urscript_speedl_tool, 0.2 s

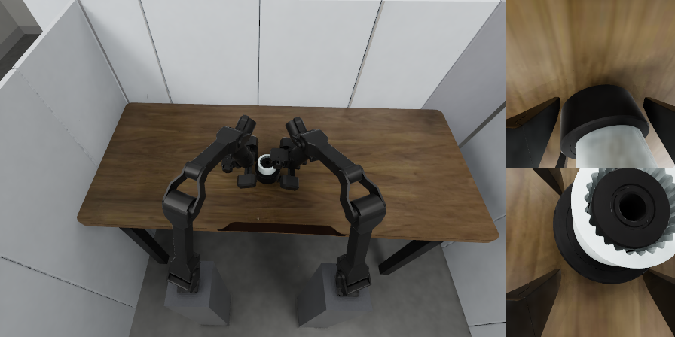R 84 836 549, -40 91 15, 5 -15 99, 78. L -5 834 554, 35 93 14, 5 -16 99, 79. Camera 865, -1 83 56, 100 2 0

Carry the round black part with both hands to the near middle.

speedl(in_tool([-0.011, 0.004, -0.078, 0.01, 0.04, 0.01]), a=5) # right
rq_move(15) # right
speedl(in_tool([0.015, 0.005, -0.079, 0.00, -0.01, -0.01]), a=5) # left
rq_move(15) # left
